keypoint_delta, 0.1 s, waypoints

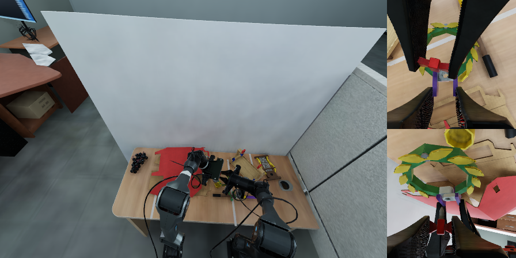R 170 776 401, -63 53 57, -54 23 -81, 25. L 134 805 418, 47 88 6, -34 24 -91, 27. Camera 924, 2 72 69, 100 -3 0

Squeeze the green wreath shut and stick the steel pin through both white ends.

R496509496494501494506494515 L500500500503497511495504488
